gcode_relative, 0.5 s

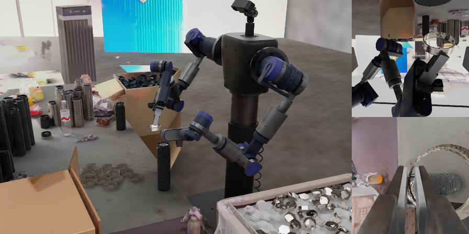R 451 46 324, 42 54 -73, -2 -80 -60, 6. L 406 180 319, -9 -94 -34, 100 -9 0, 89. Camera 939 1675 974, -32 -88 -34, -94 34 0

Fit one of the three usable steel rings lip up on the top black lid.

T1 G91 G1 X-22.6 Y-3.3 Z18.4 A2.7 B0.9 C-2.4 S2.5
